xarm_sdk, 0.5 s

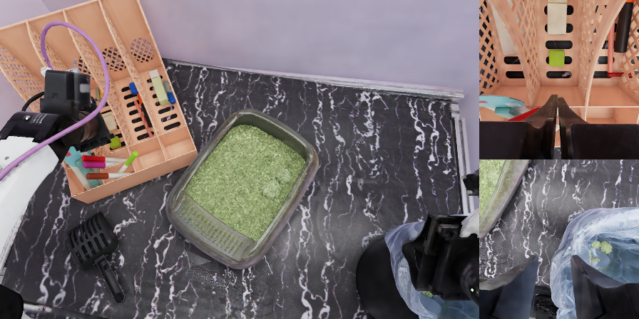R 294 -251 327, 61 8 -79, 13 -99 0, 41. L 460 360 121, 44 27 -85, 52 -86 0, 0. Camera 229 2 775, 33 5 -94, 15 -99 0
right.set_servo_cartesian([294.0, -250.9, 326.6, 180.0, -37.9, 7.5])
right.set_gripper_position(392)
left.set_servo_cartesian([460.2, 360.0, 121.2, -179.7, -31.5, 31.0])
left.set_gripper_position(0)

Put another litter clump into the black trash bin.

right.set_servo_cartesian([382.5, -116.1, 274.6, 181.6, -45.3, 27.5])
right.set_gripper_position(482)
left.set_servo_cartesian([460.2, 359.8, 121.0, -179.7, -31.5, 31.0])
